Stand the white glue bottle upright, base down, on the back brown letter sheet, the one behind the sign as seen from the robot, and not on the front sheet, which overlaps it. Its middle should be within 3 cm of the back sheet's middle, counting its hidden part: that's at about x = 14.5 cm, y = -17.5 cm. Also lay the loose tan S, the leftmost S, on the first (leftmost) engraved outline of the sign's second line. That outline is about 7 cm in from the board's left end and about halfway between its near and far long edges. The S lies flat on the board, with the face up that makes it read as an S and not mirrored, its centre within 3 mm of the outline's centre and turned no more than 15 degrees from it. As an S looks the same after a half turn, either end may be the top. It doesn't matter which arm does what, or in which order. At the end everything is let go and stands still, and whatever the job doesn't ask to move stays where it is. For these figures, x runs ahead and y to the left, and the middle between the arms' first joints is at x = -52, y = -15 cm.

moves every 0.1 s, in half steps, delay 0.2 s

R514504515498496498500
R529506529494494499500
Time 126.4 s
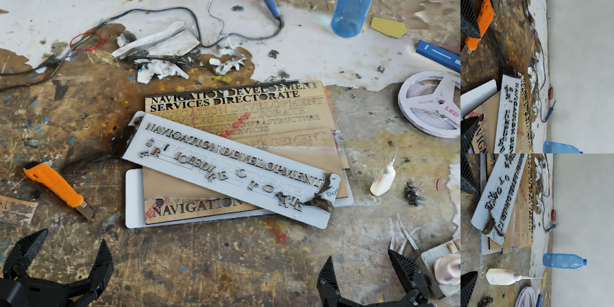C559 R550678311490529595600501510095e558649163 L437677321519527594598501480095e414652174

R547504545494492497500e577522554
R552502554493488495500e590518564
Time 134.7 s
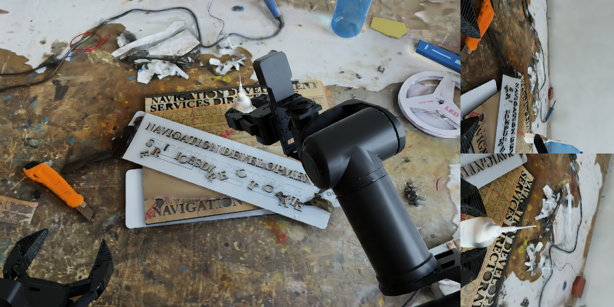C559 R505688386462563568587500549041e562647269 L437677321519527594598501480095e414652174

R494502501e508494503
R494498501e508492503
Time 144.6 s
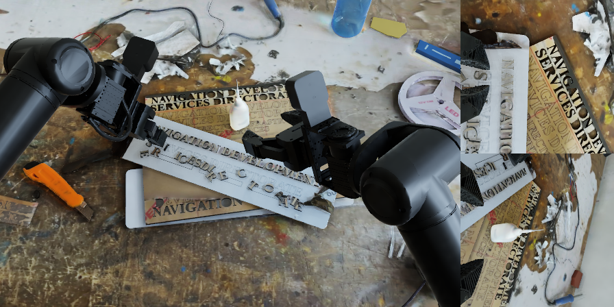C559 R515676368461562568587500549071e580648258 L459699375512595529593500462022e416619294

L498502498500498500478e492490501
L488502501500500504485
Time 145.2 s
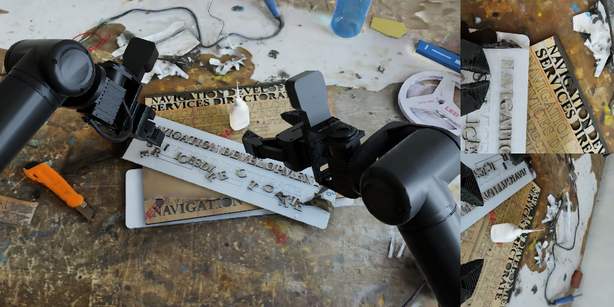C559 R515676368461562568587500549071e580648258 L459700375512595529593500463009e415618294

hold
hold
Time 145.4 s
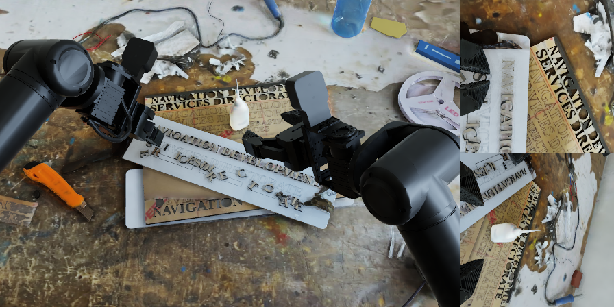C559 R515676368461562568587500549071e580648258 L459700375512595529593500463009e415618294

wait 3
L498500500
L498496500
L498494504498490500492
L499492508498482500492
L507496509500482498492
L509500507500484498492
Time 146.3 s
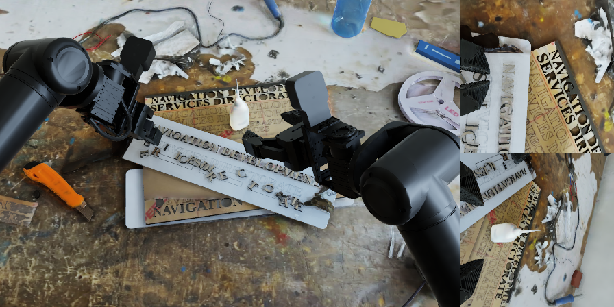C559 R515676368461562568587500549071e580648258 L458699375509595529594501467009e416618295

L506504503500492498492
L506504503
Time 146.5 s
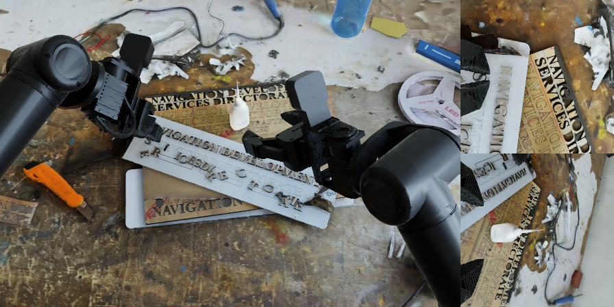C559 R515676368461562568587500549071e580648258 L458699376508595530596501473009e417619295

L504502502
hold
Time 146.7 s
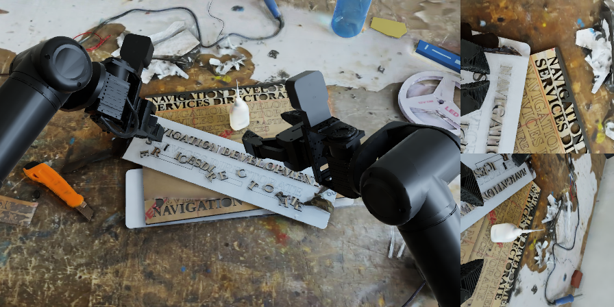C559 R515676368461562568587500549071e580648258 L458700376508595530597500475009e418620295

L504500500
L504500502e498490502
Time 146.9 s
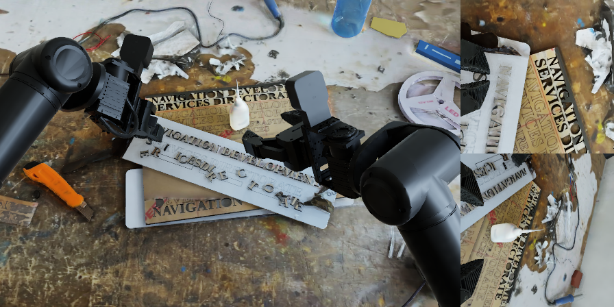C559 R515676368461562568587500549071e580648258 L458700376508595530597500475009e418620295

L504500500e498490502
hold
hold
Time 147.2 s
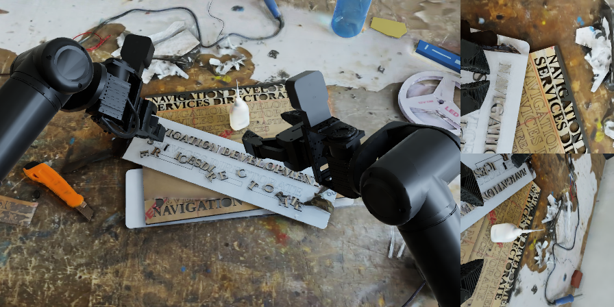C559 R515676368461562568587500549071e580648258 L459700376508595530597499476009e417619295

hold
hold
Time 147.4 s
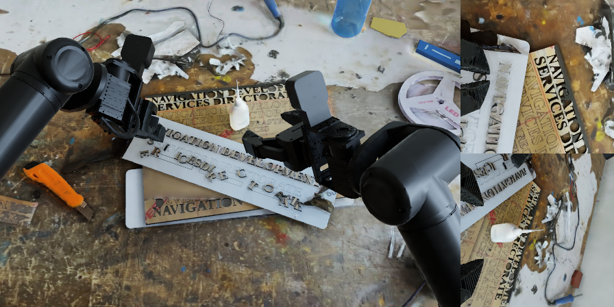C559 R515676368461562568587500549071e580648258 L459700376508595530597499475009e417619295

L498500500500500502514
L498500500500500502510
L502500500500500500508
L504498500
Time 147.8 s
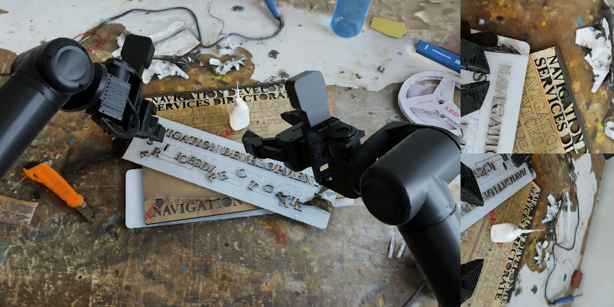C559 R515676368461562568587500549071e580648258 L458700376507595530597500476013e417619295

L504498500
hold
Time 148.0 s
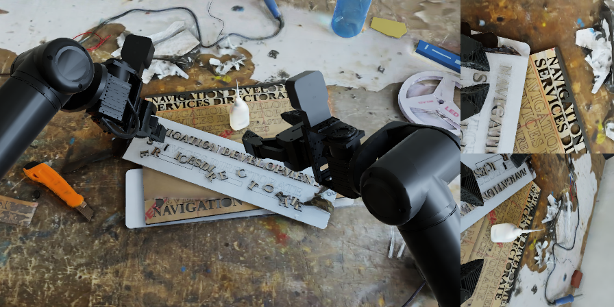C559 R515676368461562568587500549071e580648258 L458700376507595530597500476018e417619295

hold
L502488496
L501476492
L499462488
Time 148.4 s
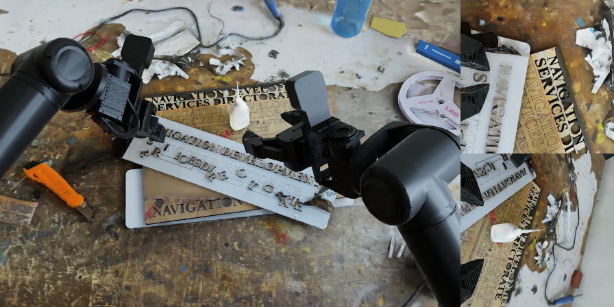C559 R515676368461562568587500549071e580648258 L458700376507595530597500476018e417619295

L498454482
L496456480
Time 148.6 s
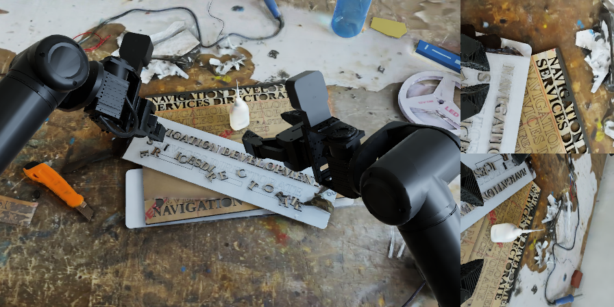C559 R515676368461562568587500549071e580648258 L458697375507595530597500476018e415619294

L496464480
L498476482
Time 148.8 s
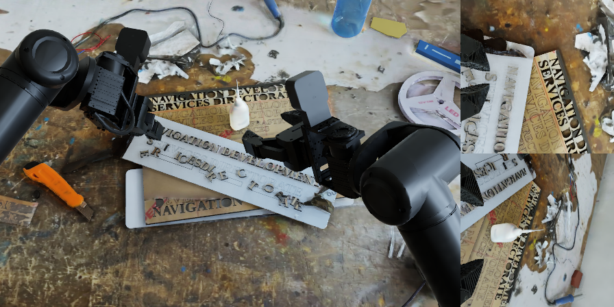C559 R515676368461562568587500549071e580648258 L458692373507595530597500476018e413619294

L499484488
L499492494
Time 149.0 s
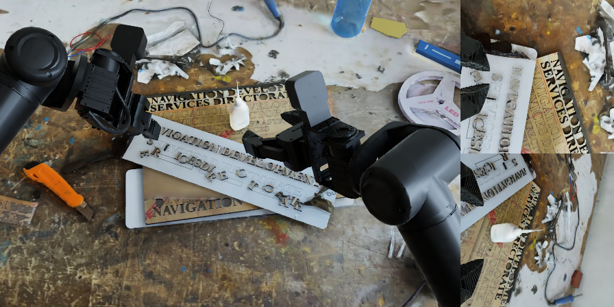C559 R515676368461562568587500549071e580648258 L457689371507595530597500476018e410619293

L500496500e494492501
Le496492500
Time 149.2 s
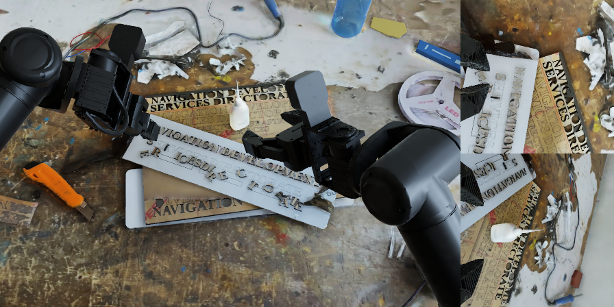C559 R515676368461562568587500549071e580648258 L457688370507595530597500476018e409619292

hold
L502496502
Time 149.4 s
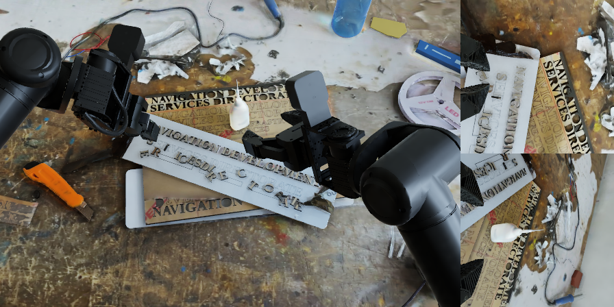C559 R515676368461562568587500549071e580648258 L457688369507595529597500476018e408619292

L504498502
L502498500
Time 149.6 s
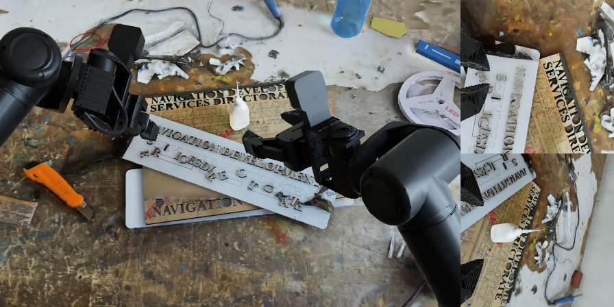C559 R515676368461562568587500549071e580648258 L457688370507595530597500476018e408619292

hold
hold
hold
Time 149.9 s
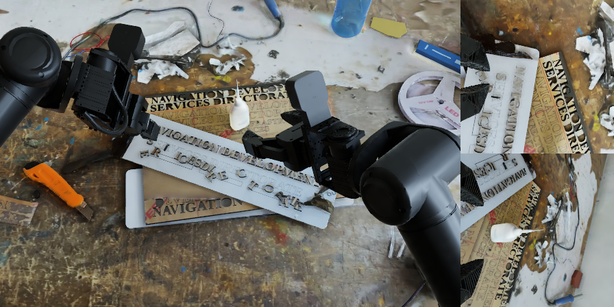C559 R515676368461562568587500549071e580648258 L457687369508595530597500475018e408619292

hold
hold
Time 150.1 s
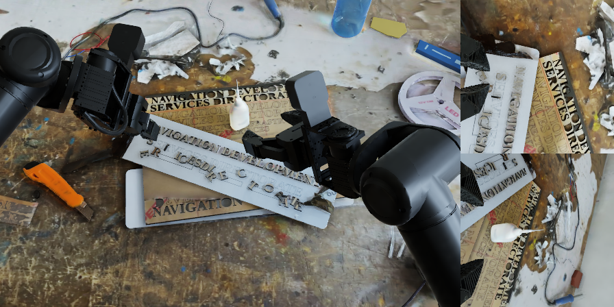C559 R515676368461562568587500549071e580648258 L457687369508595530597500475018e408619292

hold
hold
